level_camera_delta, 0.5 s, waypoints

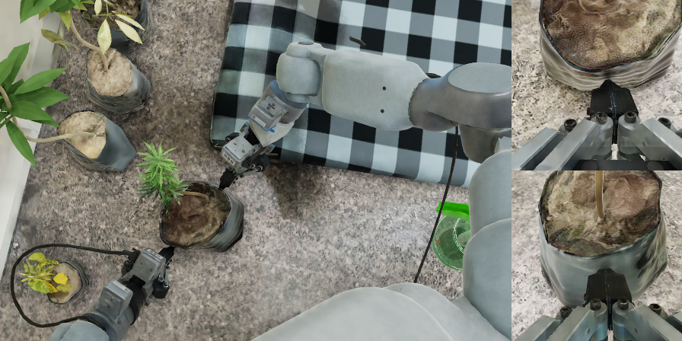R -67 1247 250, -51 66 -55, -74 -1 67, 0. L -154 1256 142, 39 67 63, 85 -1 -52, 0. Camera 1329, 0 97 23, 100 0 0

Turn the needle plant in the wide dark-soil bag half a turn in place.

R503499466497502501500 L495490532503502500500
